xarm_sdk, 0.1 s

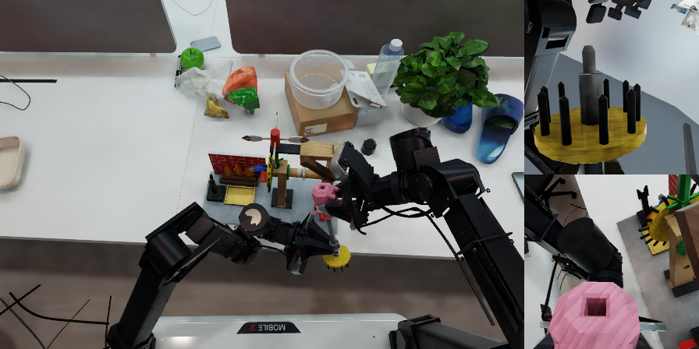R 249 -119 257, 13 80 -59, 86 -38 -33, 40. L 191 -143 134, -37 -92 11, 86 -39 -33, 13. Camera -20 -14 863, 48 3 -88, -2 -100 -4
right.set_servo_cartesian([249.2, -118.7, 256.8, -150.6, -47.6, 43.7])
right.set_gripper_position(386)
left.set_servo_cartesian([190.8, -143.5, 134.1, -71.1, 69.3, 175.7])
left.set_gripper_position(122)

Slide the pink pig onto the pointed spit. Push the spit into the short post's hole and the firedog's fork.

right.set_servo_cartesian([244.4, -121.8, 245.8, -151.0, -45.7, 43.8])
right.set_gripper_position(0)
left.set_servo_cartesian([192.4, -143.9, 136.0, -70.3, 69.4, 177.0])
left.set_gripper_position(0)
